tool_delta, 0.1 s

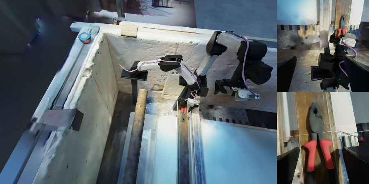R 364 966 372, -29 54 -79, -96 -10 28, 78. L 469 621 328, -5 89 -45, -99 1 13, 87. Camera 1549, 1 88 48, 100 -1 0

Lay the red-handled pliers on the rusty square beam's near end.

R530494480504500506499
